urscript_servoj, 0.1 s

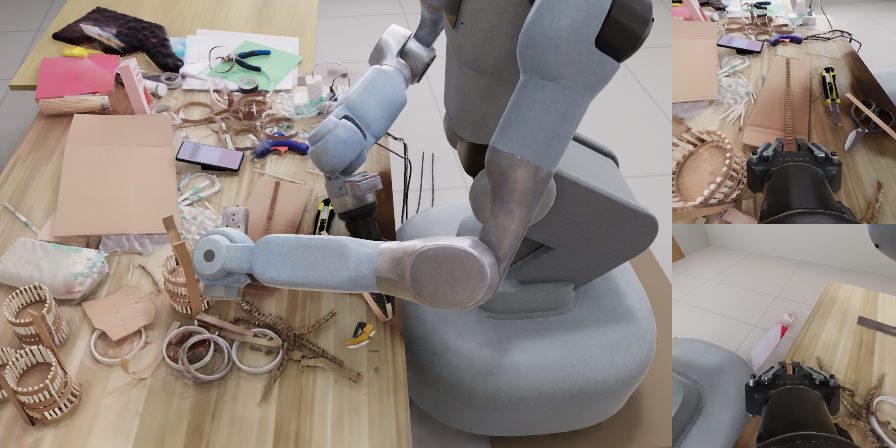R joints -38 79 -32 92 -19 -30 -63, 221 223 92, -25 62 -74, 93 37 1, 11. L joints 29 -64 12 -65 11 2 72, 453 53 31, -10 -61 -78, -99 16 0, 23. Camera 371 918 973, -6 -72 -69, -100 9 0
servoj([-0.6604, 1.3839, -0.5541, 1.6127, -0.3275, -0.5168, -1.0923]) # right
rq_move(229) # right
servoj([0.4991, -1.1115, 0.2027, -1.1403, 0.1849, 0.0334, 1.2514]) # left
rq_move(199) # left

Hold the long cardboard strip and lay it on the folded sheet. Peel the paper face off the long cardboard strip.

servoj([-0.6628, 1.4403, -0.5709, 1.5586, -0.3415, -0.5306, -1.0695]) # right
rq_move(255) # right
servoj([0.4900, -1.1009, 0.2320, -1.1409, 0.1571, 0.0364, 1.2343]) # left
rq_move(185) # left
